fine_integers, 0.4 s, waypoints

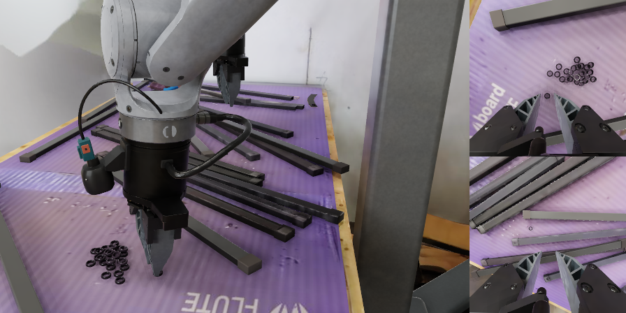R 304 -131 96, 0 0 -100, 54 -84 0, 24. L 300 326 18, 6 5 -100, 59 -81 -1, 24. Camera 138 737 314, 16 -92 -36, -98 -18 0
30433,-13109,9556,-30110,-8902,43,2395,29998,32604,1779,-29567,-9707,-1059,2378

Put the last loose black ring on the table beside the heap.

29955,-7523,3944,-30070,-9086,68,2371,28918,30304,6661,-29570,-9737,-1058,2380
